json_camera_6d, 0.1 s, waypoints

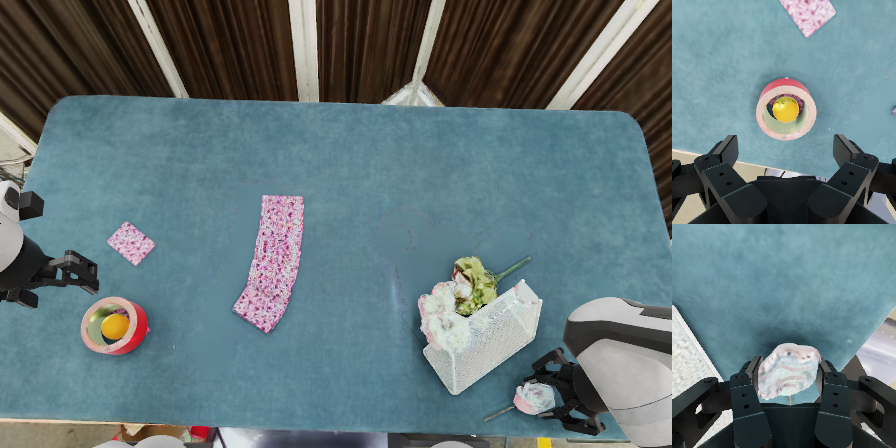R 359 304 764, -36 46 82, 36 87 -33, 45. L -418 108 665, 5 49 87, 97 -22 7, 85. Camera 846, 1 -35 -94
{"right": {"position": [0.359, 0.304, 0.764], "rotation": [0.864, -0.171, 0.473, 0.356, 0.873, -0.335], "gripper": 0.045}, "left": {"position": [-0.418, 0.108, 0.665], "rotation": [-0.228, -0.840, 0.493, 0.972, -0.224, 0.067], "gripper": 0.085}}

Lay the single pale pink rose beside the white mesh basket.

{"right": {"position": [0.357, 0.298, 0.764], "rotation": [0.859, -0.181, 0.478, 0.365, 0.872, -0.326], "gripper": 0.011}, "left": {"position": [-0.417, 0.107, 0.665], "rotation": [-0.228, -0.839, 0.495, 0.972, -0.225, 0.067], "gripper": 0.085}}
